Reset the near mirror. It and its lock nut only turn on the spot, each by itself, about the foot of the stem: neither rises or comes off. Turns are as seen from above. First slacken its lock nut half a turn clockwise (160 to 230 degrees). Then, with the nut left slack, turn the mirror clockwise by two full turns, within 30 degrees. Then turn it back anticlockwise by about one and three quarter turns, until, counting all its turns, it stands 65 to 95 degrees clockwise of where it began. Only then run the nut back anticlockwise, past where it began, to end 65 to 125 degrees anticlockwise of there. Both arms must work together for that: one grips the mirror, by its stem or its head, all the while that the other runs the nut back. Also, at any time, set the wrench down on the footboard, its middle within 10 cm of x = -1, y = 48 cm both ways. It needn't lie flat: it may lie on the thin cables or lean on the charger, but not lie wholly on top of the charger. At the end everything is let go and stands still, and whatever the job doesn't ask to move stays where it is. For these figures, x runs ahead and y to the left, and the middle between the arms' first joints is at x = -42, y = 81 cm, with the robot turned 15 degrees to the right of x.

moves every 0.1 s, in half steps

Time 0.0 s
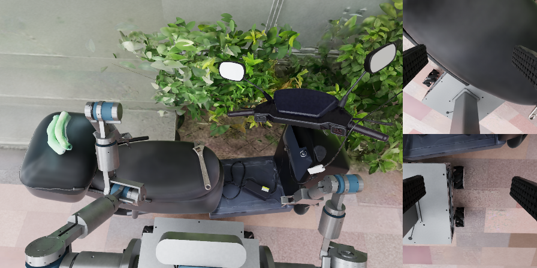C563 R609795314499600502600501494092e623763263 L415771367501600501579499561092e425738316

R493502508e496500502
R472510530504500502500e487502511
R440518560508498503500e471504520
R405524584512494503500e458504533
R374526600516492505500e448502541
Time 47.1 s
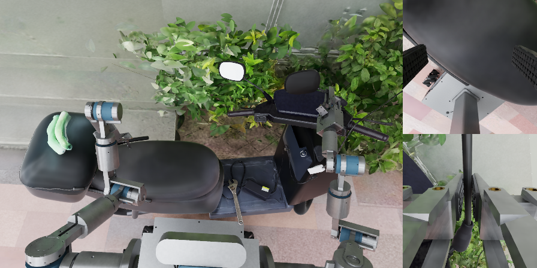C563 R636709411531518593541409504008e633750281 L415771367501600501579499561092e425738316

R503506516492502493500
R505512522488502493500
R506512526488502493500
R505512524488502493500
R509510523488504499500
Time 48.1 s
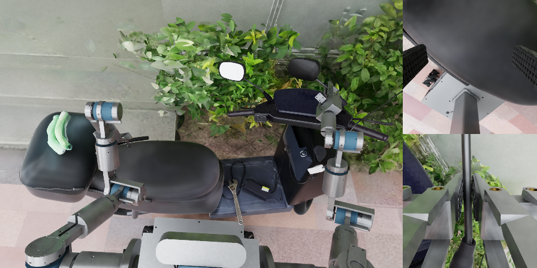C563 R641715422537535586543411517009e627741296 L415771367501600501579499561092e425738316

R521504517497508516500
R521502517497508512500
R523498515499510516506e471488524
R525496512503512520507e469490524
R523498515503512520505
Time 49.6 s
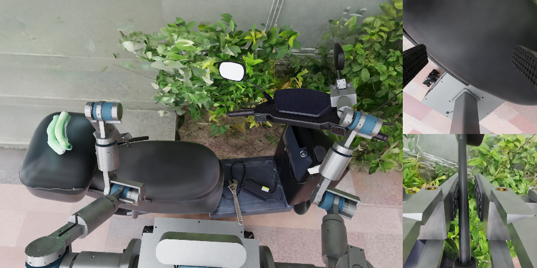C563 R656717429539547579588456483015e614734308 L415771367501600501579499561092e425738316

R518494499514518527500
R518494495516518527500
R516494495516516527500
R516492495516516527500
R516490493516516527500
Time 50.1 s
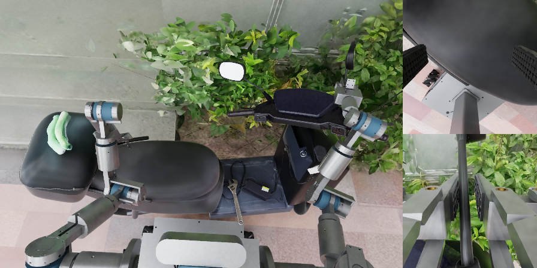C563 R660715428539547579592486463015e610733309 L415771367501600501579499561092e425738316

R515490491518514527500
R510494493511508515500
R508494494509508515500e484500503
R511492491515512523500
R509486487520514527492
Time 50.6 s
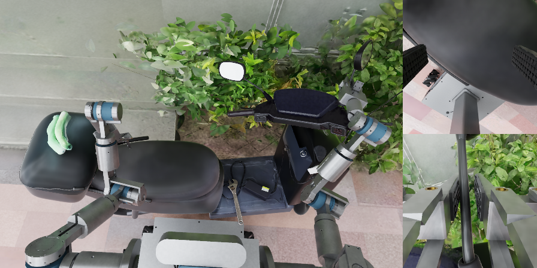C563 R662713426538544581587512453014e606734309 L415771367501600501579499561092e425738316

R505482486520512527492
R503478482522510525495
R505476478524508525500
R501488488513504513500
R500498496
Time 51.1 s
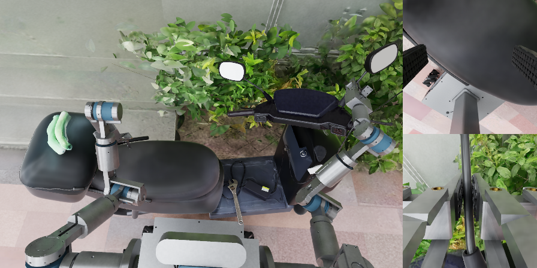C563 R664709422537538585579535450009e603736308 L415771367501600501579499561092e425738316

hold
hold
hold
R496502502493496490506
R488504507487494483506
R487506509483492479505
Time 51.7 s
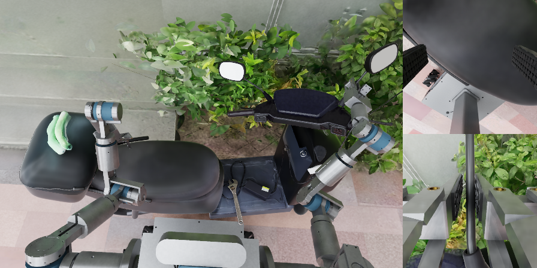C563 R664709422539540583582527449013e603736308 L415771367501600501579499561092e425738316

R485506509483492477500
R487510513482490475500
R487516517482488473500
R491512515487490481500
R489510513485488479500
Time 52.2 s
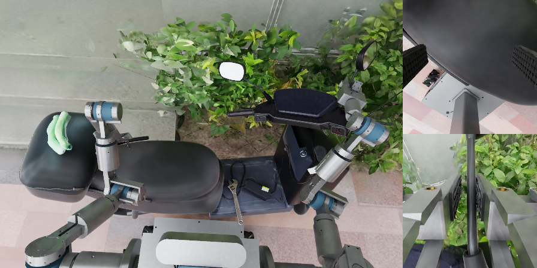C563 R661712426540544580589503454016e606734309 L415771367501600501579499561092e425738316

R489514513480484471500
R489516513480484467500
R487514511482484469500
R487514509482482469500
R487514509482482469500
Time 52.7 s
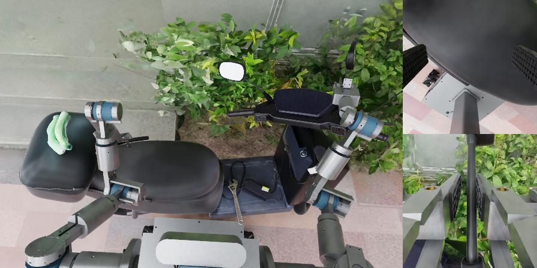C563 R658715429541546579591471470016e610734309 L415771367501600501579499561092e425738316

R488510507484482469500
R486510505484482469500
R486510501484482467500
R486508501484480467500
R484506501486480469500
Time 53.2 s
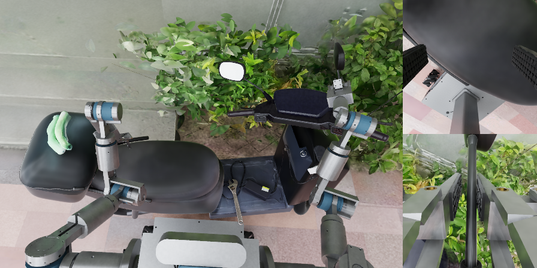C563 R654717430541545579582443490016e614735307 L415771367501600501579499561092e425738316

R484506499486482469500
R484506497486482467500
R482506497486480467500
R482502495488480467500
R482498495490480467500
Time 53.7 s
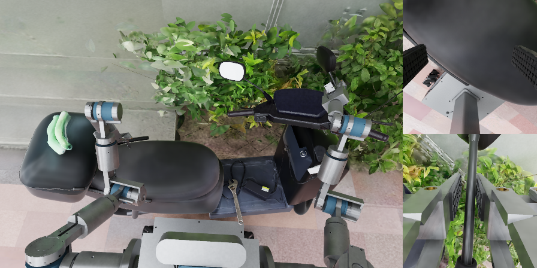C563 R650717429540542581562422510016e618737304 L415771367501600501579499561092e425738316

R479494491492482466492e505518484
R479490487494482468492e503520482
R483494491497488478495
R483496489499490484500
R481494483501490484500
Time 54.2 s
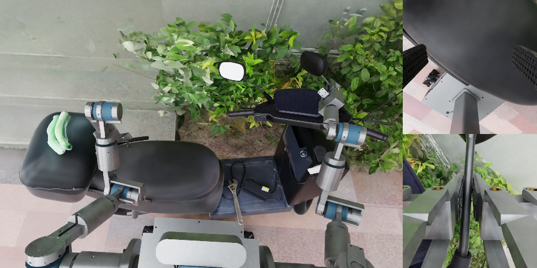C563 R644716426538537585543412519008e620742299 L415771367501600501579499561092e425738316

R479492481503490482500
R481494483503490482500
R485492481505492488500
R489490479507494492500
R489490479508494494500
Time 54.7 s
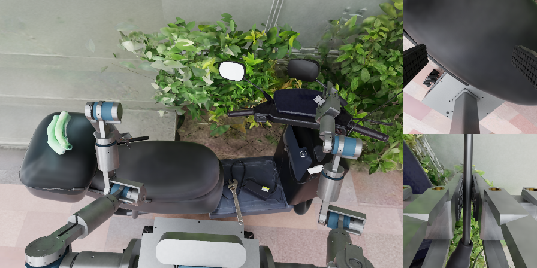C563 R639714421535528589534407516008e623747292 L415771367501600501579499561092e425738316

R487490479506494494500
R491490477508496500500
R492488474512498503500
R494486474512498505500
R495492484508498503500
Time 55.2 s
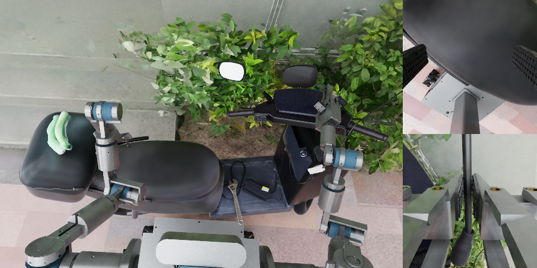C563 R636711415532521593535407509009e624752284 L415771367501600501579499561092e425738316

R499492484508500507500
R501490478511500513500
R499486476513500515500
R499490480511500511500
R503490480511500513505
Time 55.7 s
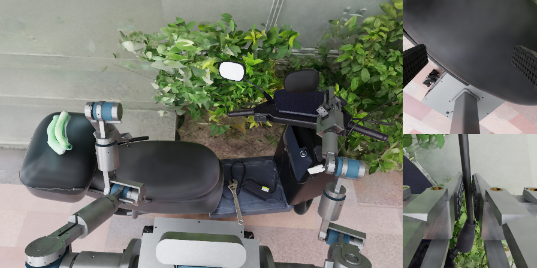C563 R636709410530515594547412500010e623756278 L415771367501600501579499561092e425738316

R505486478513500519505
R505490482511500515500
R509486479513500517500
R512480473516500525500
R514480475514500527500
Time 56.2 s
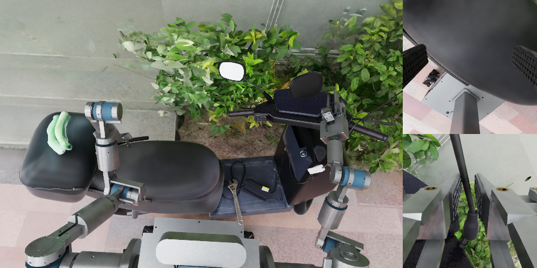C563 R637706405527511596565425490016e620760273 L415771367501600501579499561092e425738316

R517482479514500529500
R515486487511502519500
R517488487509502521500
R519486485512502529500
R521484485514502533500
